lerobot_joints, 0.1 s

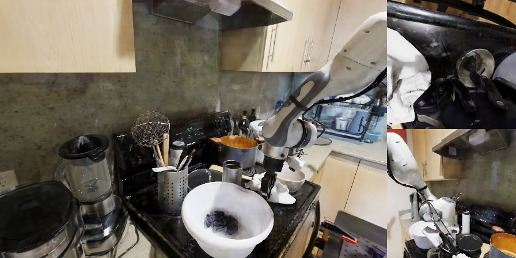R joints 23 6 -28 -150 31 148 -39, 413 -8 64, -3 20 -98, -10 97 20, 28. Camera 192 677 548, 64 -71 -31, -74 -68 3
{"j1.pos": 23.4, "j2.pos": 6.0, "j3.pos": -27.6, "j4.pos": -149.7, "j5.pos": 31.4, "j6.pos": 148.0, "j7.pos": -39.0, "grip.pos": 36}

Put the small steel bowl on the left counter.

{"j1.pos": 22.6, "j2.pos": 13.2, "j3.pos": -24.5, "j4.pos": -147.4, "j5.pos": 40.3, "j6.pos": 151.5, "j7.pos": -45.9, "grip.pos": 35}
